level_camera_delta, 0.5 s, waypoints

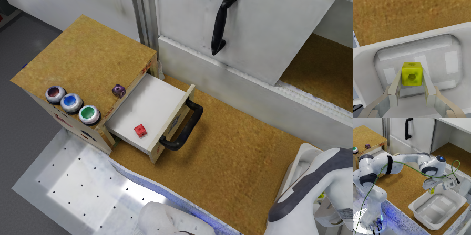R 446 770 89, -8 100 6, 70 1 72, 33. Camera 954, 0 90 44, 100 0 0

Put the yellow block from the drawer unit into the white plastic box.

R554629478501495500467
